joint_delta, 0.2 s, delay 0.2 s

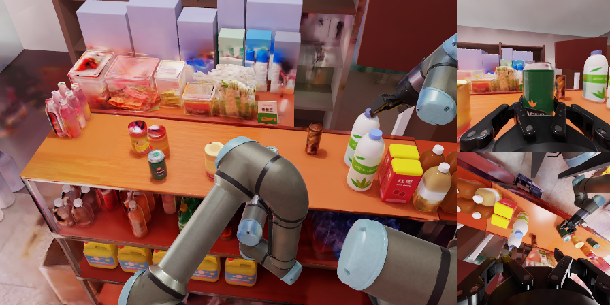R joints 46 -127 112 -94 -70 -40, 373 -352 415, 46 5 -89, -2 100 4, 88. L joints 33 -29 115 94 -65 -179, 555 -96 86, 84 -54 -1, -54 -84 0, 63. Camera -331 309 1094, 69 -20 -70, -28 -96 0

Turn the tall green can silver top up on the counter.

L499507496496500500459
